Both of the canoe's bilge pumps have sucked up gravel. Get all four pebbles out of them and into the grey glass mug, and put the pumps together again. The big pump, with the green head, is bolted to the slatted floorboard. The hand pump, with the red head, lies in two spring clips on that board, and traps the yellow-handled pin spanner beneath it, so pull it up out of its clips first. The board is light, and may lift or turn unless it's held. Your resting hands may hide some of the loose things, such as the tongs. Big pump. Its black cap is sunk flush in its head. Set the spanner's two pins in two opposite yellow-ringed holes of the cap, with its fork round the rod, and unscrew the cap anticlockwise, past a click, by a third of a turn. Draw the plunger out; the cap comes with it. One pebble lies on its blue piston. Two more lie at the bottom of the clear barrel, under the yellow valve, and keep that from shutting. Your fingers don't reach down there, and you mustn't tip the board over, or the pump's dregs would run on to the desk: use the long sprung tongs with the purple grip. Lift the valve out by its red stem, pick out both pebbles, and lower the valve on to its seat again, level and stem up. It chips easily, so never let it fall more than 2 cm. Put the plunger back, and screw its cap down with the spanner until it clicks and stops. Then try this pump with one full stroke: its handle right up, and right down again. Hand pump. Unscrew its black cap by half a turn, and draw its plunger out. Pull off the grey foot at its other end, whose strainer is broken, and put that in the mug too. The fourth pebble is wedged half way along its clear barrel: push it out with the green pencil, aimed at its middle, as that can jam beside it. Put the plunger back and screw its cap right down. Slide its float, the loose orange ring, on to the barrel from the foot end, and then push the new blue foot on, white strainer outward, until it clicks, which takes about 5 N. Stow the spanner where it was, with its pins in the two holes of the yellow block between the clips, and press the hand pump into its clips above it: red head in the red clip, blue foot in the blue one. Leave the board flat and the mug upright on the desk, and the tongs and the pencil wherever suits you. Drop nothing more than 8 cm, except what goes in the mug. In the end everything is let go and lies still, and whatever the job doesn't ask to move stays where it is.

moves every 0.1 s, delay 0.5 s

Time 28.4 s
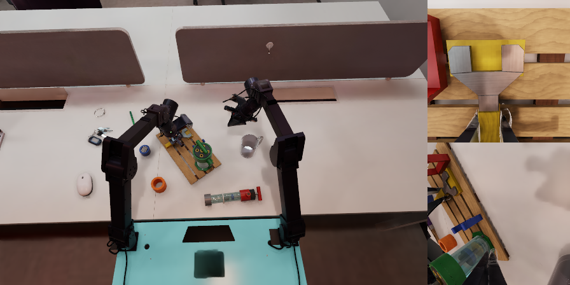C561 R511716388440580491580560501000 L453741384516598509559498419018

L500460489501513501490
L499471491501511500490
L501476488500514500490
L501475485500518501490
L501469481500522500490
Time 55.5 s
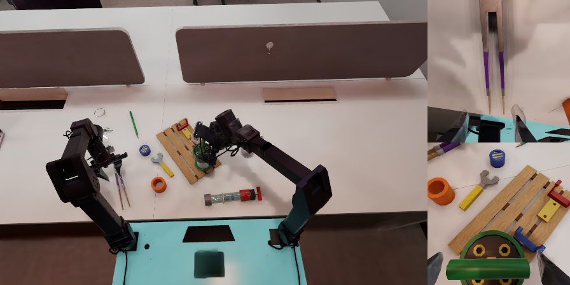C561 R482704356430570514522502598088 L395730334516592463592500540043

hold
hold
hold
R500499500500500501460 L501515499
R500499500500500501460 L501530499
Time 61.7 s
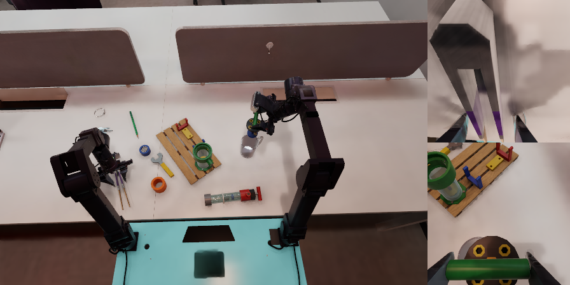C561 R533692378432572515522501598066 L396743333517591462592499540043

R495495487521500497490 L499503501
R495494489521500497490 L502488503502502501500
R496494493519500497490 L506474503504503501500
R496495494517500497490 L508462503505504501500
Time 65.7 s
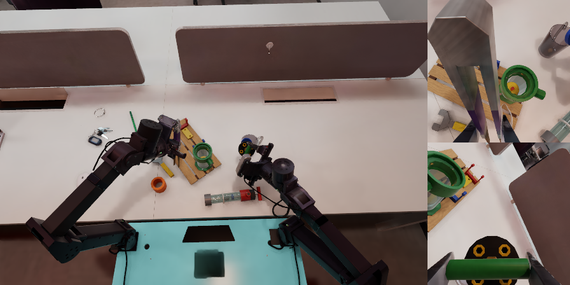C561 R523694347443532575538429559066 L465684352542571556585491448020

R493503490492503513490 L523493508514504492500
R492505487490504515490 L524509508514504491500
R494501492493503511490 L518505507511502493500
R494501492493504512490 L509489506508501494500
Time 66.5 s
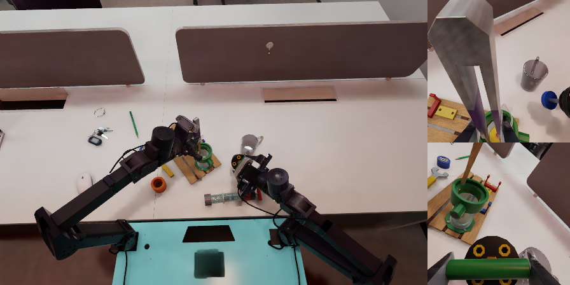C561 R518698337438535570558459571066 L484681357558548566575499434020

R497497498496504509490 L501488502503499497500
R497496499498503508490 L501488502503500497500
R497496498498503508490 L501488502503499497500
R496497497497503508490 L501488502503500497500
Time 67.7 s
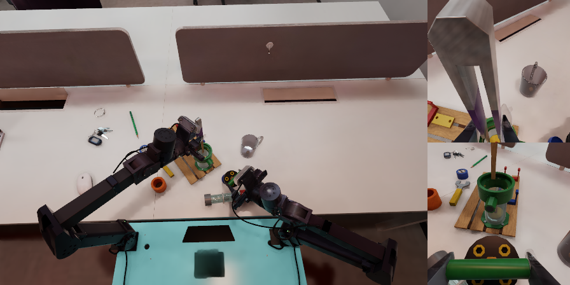C561 R512707327434537565570499572066 L485681357560544567575499434020

R499492502502501502490 L502488501503500497500
R499492502502500502490 L502488501503500497500
R500493503502501502490 L501488501503500497500
R499493502502501502490 L501488502503499497500
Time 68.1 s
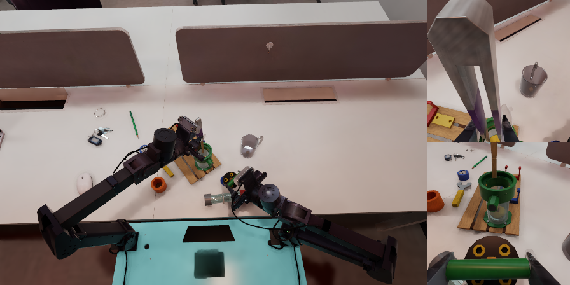C561 R512707326434536565571502571066 L485681357560544567575499434020

R499493502502501502490 L501488501503500497500
R499493503502501502490 L501488501503500497500
R499492503502501502490 L502488501503500497500
R499492503502501503490 L501489501503500497500
R500492503502501503490 L501489502503500497500
R500492503502501503490 L501488502503500497500
R499492502502500502490 L502488501503500497500
R498493502 L502488501503500497500
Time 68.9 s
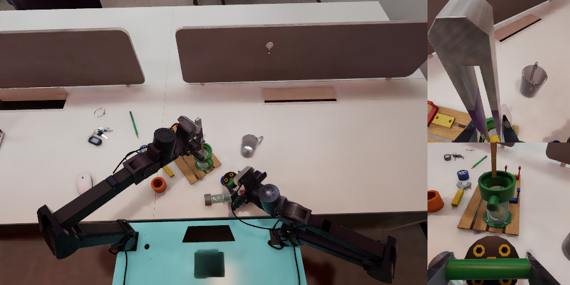C561 R512707326434537566571502570066 L485681357560544567575499434020

R498493502 L502488501503500497500
R499492502502500503490 L501488502503500497500
R499492502502500503490 L501488502503499497500
R498492502502500502490 L501490501502500498500
R498492502 L501490501
R499492502502501502490 L501491501
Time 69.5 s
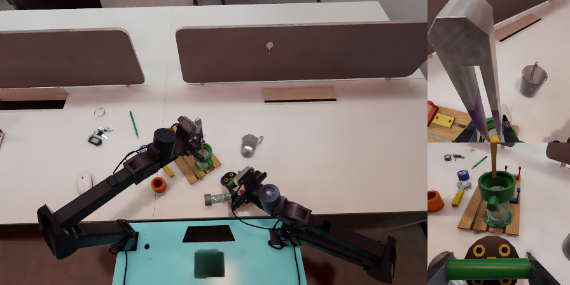C561 R512707326434536566571502571066 L485681357560544567575499434020

R499491502502501503490 L501493501
R499491503502501503490 L501493501
R499491503502501502490 L500493500
R499491503502501502490 L500493501
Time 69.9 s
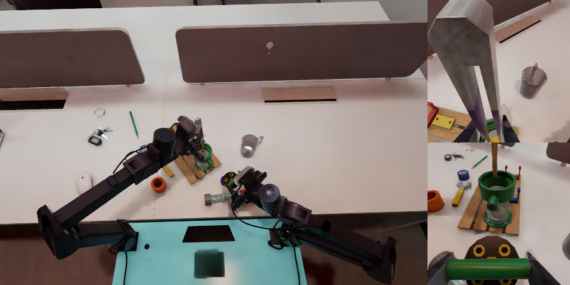C561 R512707326434536565571502571066 L485680358560543567575499434020

R500491503502501503490 L501493501
R500491503502501503490 L501493500
R499491502502501502490 L501494500
R498492502502500502490 L500494501
R499492503502501502490 L500494501
R499491503502501502490 L500494500
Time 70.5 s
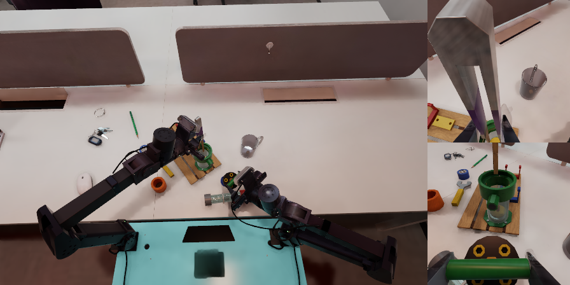C561 R512708326434537565571502571066 L485679358560543567575499434020

R499491503502501503490 L501494500
R500491503502501503490 L501494500
R499490503502501503490 L500494501
R499491502502501503490 L500494501
R499491502502501502490 L500494500
R500491503502501502490 L501509500
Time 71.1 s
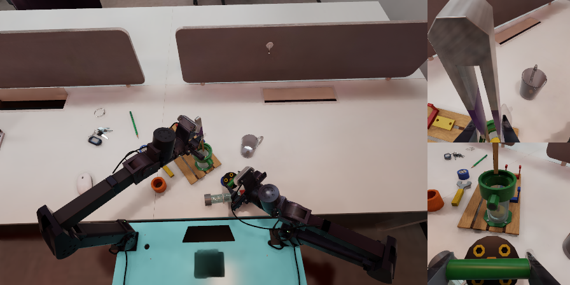C561 R512708326434537565571502571066 L485679358560543567575499434020

R500492503502501502490 L501524501
R499491503502501502490 L501526501
R499491502502500502490 L503519502503500499500
R499491503502501503490 L503515503503500498500
R499491502502500502490 L502513503503500499500
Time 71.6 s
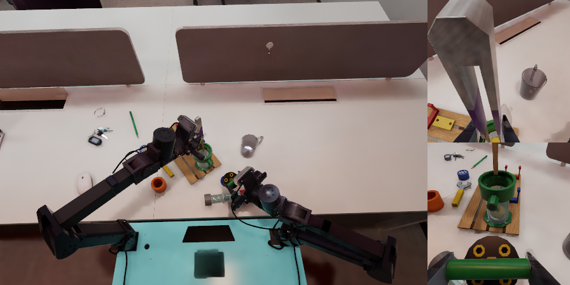C561 R512707326434536565571502571066 L485680358560543568575499434020

R499491502502500502490 L502509502
R499491502502500502490 L502505503503500498500
R499491502502501502490 L502503503
R499492502502501502490 L502502502
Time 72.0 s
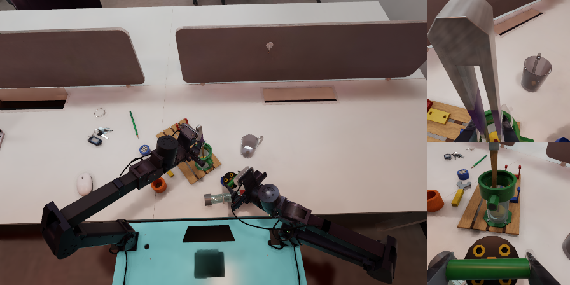C561 R512707326434536565571502571066 L485693357560544567575500434020

R500493503 L501502502
R499494503 L501502502
R499494502 L501502502
R500493502502501502490 L502501502
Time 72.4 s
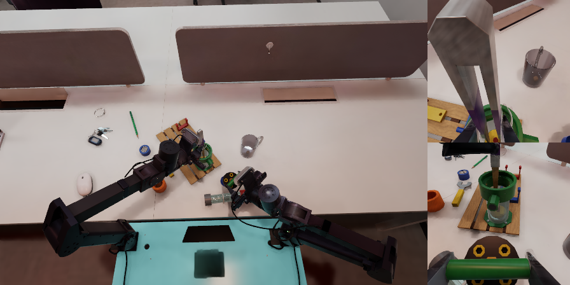C561 R512707326434536565571502571066 L485698357560544567575500433020

R500493503502501502490 L502499502
R500493503 L502496502
R499494502 L501495502
R499494502 L501495502
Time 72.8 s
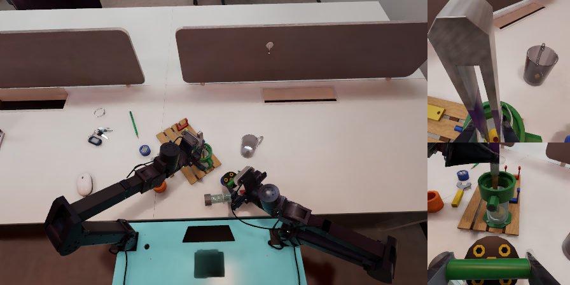C561 R512707326434537566571502570066 L485701357560543568575500434020

R499494502 L501495502
R499493502 L502495501
R500493502 L502495501
R500493503502501502490 L502495501
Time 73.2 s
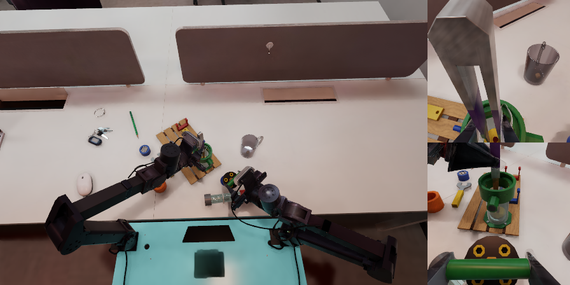C561 R512707326434536566571502570066 L485702357560543568575500434020

R500494502 L501495501
R499494502 L501495502
R499494502 L501496501
R500494503 L502496501
R500494503 L501496501
R499494502 L501496501
R499494502 L501496501
R500494502 L501496501
R500494502 L501496501
R500494502 L501497501
R500495503 L501497501
R500495503 L501498500
R499495502 L501498500
R499494502
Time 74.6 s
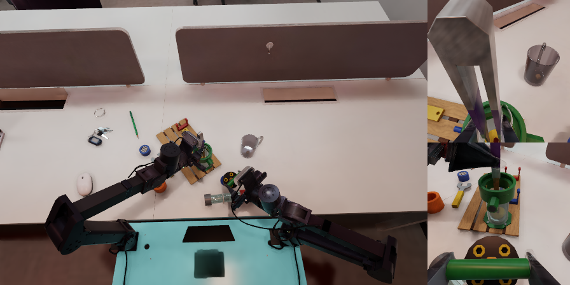C561 R512707326434536566571502570066 L485702358560542568575500434020

R499494502
R499494502
R500494502
R500494502
R500494502
R500495503
R500495503
R499495502 L500505500
R499494502 L500510500499500499500
R500494502 L499515499
R500494502 L499517499
R499494502 L500510499
R499495502 L500505499
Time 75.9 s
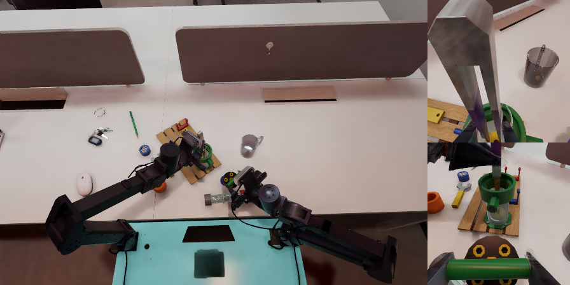C561 R512707326434536566571502570066 L486701358560541568575500434020

R500495502 L500502499500500500480
R500494503 L499503499499500500480
R500494503 L499504499499500501485
R499494502 L499504498499500501485
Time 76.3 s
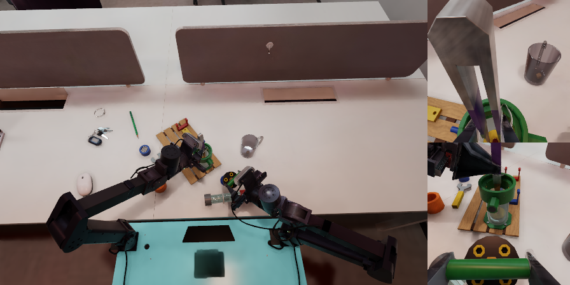C561 R512707326434536566571502570066 L486705358560541568575500434020

R499494501 L499504499499500501485
R500494502 L499493499
R500494503 L499481499
R500495502 L499472499
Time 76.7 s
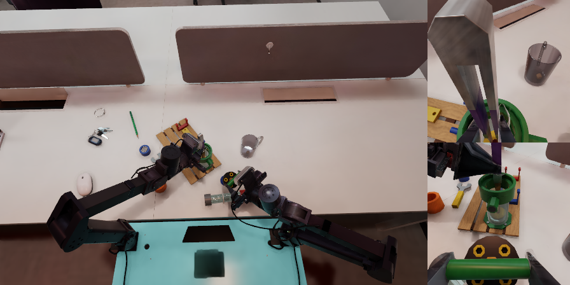C561 R512707326434536566571502570066 L486705358561541568575500434015

R499494502 L498472498
R500494502 L498475497
R500495503 L498474498
R500494502 L497474498
R499494502 L497475498
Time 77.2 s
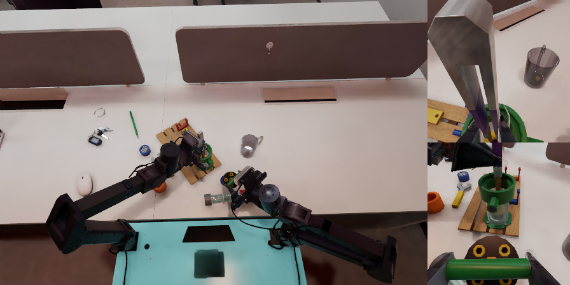C561 R512707326434536566571502570066 L486700358561541568575500434015

R500495502 L497469498
R500495502 L497462498
R500494502 L484470494498497501490
R500495503 L472483490498496502490
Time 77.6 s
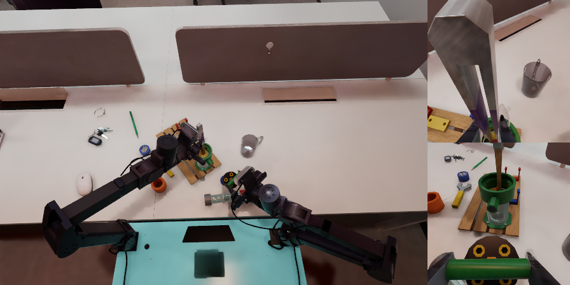C561 R512707326434536566571502570066 L486686359561540568575500433015

R500495503 L465491488497495503490
R499495502 L475494493498496502490
R499494501 L475505493499495501490
R499494502 L470515491499494501490
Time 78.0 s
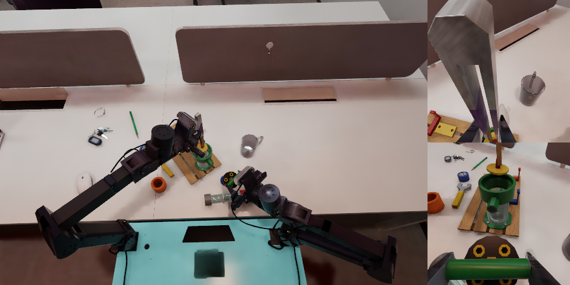C561 R512707326434536566571502570066 L485671358561539569575500434015

R500494503 L471514492499495501490
R500494502 L483523496499497501490
R500494502 L492536498
R500494502 L496543499498499501490
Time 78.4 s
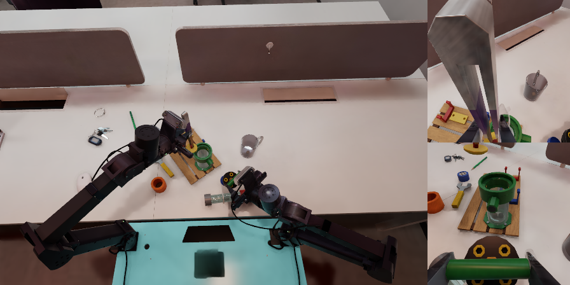C561 R512707326434536566571502570066 L476667354558540571578500437015

R500495502 L498525499
R500495502 L499522500
R500495502 L499529501
R499495502 L500539500500499500490
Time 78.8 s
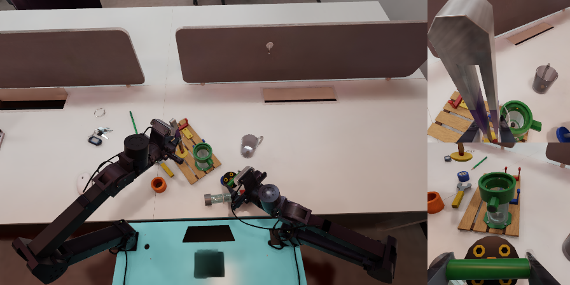C561 R512707326434536566571502570066 L467674352553541574581500442015

R500495502 L501525500
R500495503 L500519501
R500495503 L499520501
R500495502 L499525500
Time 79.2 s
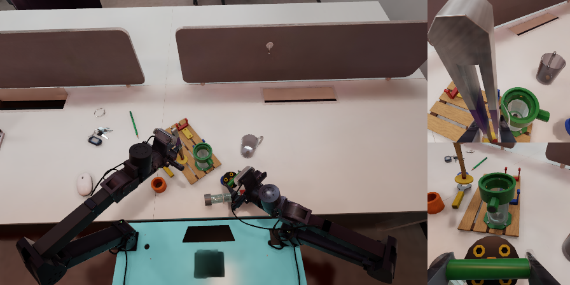C561 R512707326434536566571502570066 L466686351552542574582500442015

R499494502 L500520500
R499495502 L500515501
R499495502 L500509501
R499494502 L500508500
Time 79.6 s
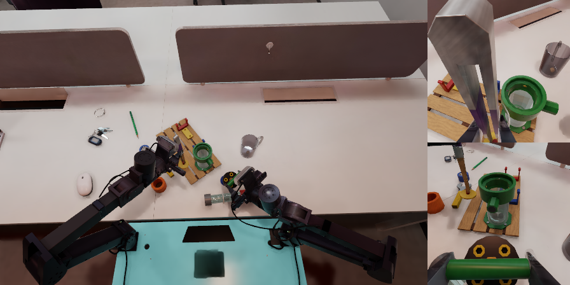C561 R512707326434536566571502570066 L466697351552542574582500443015

R500494502 L499509500
R500494502 L499512499
R500494502 L499511500
R500495502 L500510500
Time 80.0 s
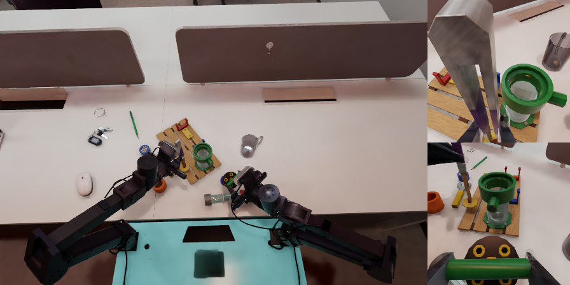C561 R512707326434536566571502570066 L466704351552542574582500443015

R500495502 L500510500
R500495502 L500508499
R500495503 L500504499
R500495503 L500503499
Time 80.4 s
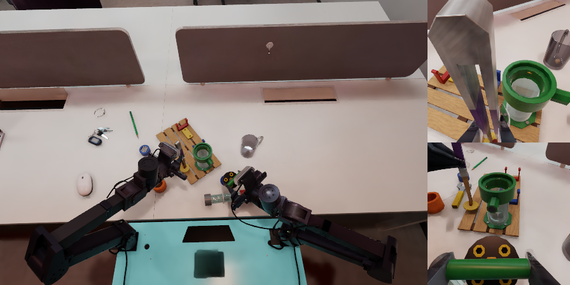C561 R512707326434536566571502570066 L466706351552542575582500443015

R500495502 L500503499
R500495501 L500503499
R500496501 L500503499
R500496502 L500503499
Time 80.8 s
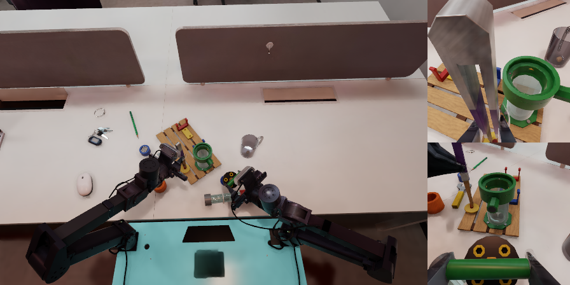C561 R512707326434536566571502570066 L466708351552541575582500443015

R500497502 L500503499
R500496502 L500503499
R500496502 L500503499
R499496501 L499503499
R499496501 L499502499
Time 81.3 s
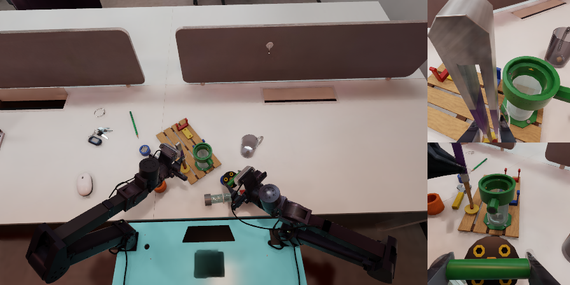C561 R512706326434535566571502570066 L466708351552541575582500443015

R500496502 L500502499
R500496502 L499502499
R500496501 L499503499
R499496501 L499504498
R500496502 L499504497
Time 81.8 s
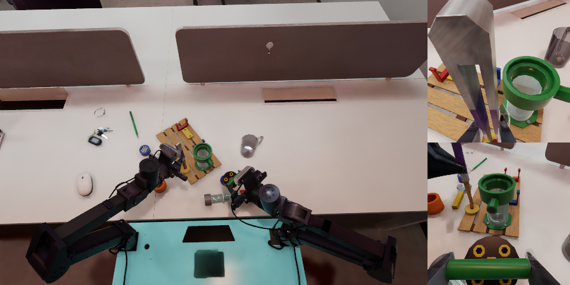C561 R512706326434535566571502570066 L466708351552541575582500443015

R500496502 L499504497500500500508
R499496501 L499504498
R499496501 L499504499
R500496502 L499503499
R500496502 L499503499
R500496501 L499503499499500501514
R499496501 L499503499
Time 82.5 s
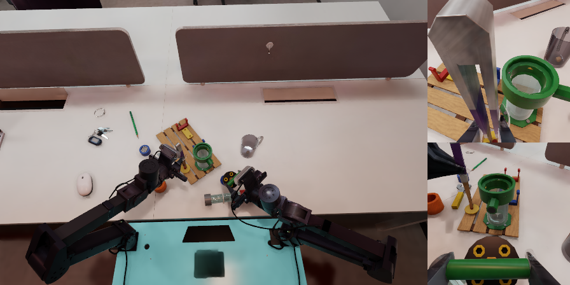C561 R512706326434535566571502570066 L466709351552540575582500443015

R500496502 L499503499499500501494
R500496502 L499503499499500501487
R499496501 L499503499499500501492
R499496501 L499503499
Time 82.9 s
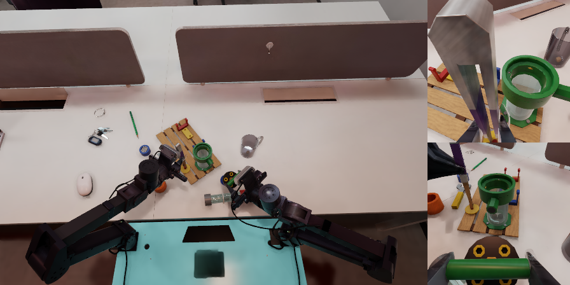C561 R512706326434535566571502570066 L466709351552540575582500443021

R500496502 L499503499
R500496502 L499503499
R499496501 L499503499499500501495
R499496501 L499503499499500501505
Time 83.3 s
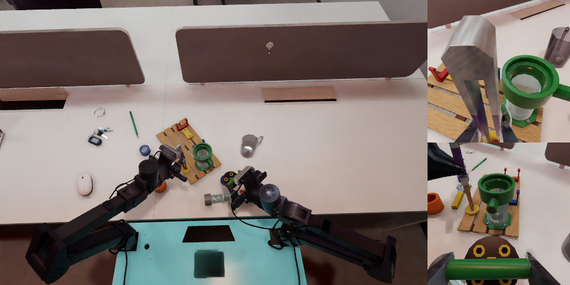C561 R512706326434535566571502570066 L466709351553540575582500443018

R500496501 L499503499
R500496501 L499503499
R500496501 L499503499
R500496502 L499502499
R500497502 L499502500499500500514
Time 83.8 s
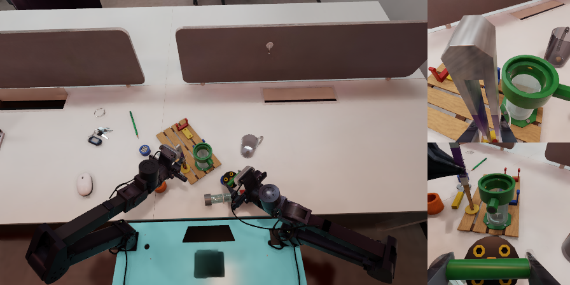C561 R512706326434535566571502570066 L466709351553540575582500443016

R499497501 L500502500
R499496501 L499502500499499501496
R500496502 L499500501500499500491
R500496502 L499498502501499499494
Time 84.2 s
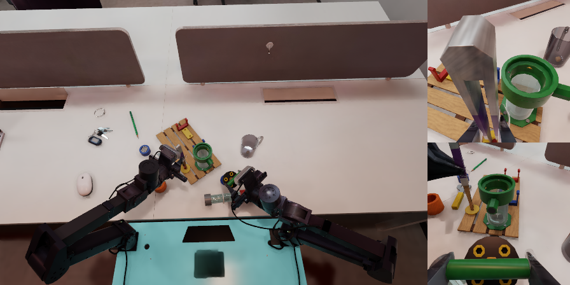C561 R512706326434535566571502570066 L466709351553540575582500443015

R499496501 L501497502
R499496501 L501497502
R500496502 L501497501
R500496502 L501497501
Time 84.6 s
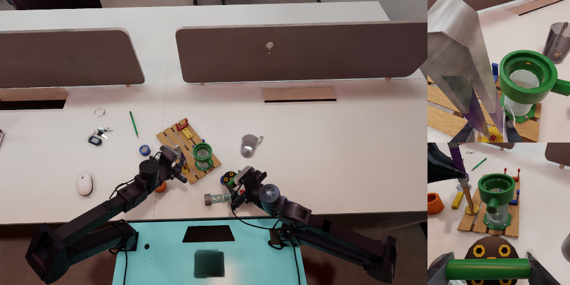C561 R512706326434535566571502570066 L466710350553542574581499442022

R499496501 L500497502
R499496501 L500480502
R500496502 L501464503
R500496502 L501468503
R499496501 L501485502
R499496501 L500497500
R500496502 L501494502
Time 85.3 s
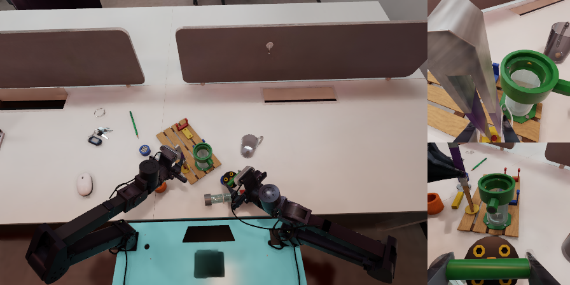C561 R512706326434535566571502570066 L466710350552543574582500442020

R500496502 L501493503
R499496501 L501493503
R499496501 L502492502
R499496501 L502492502
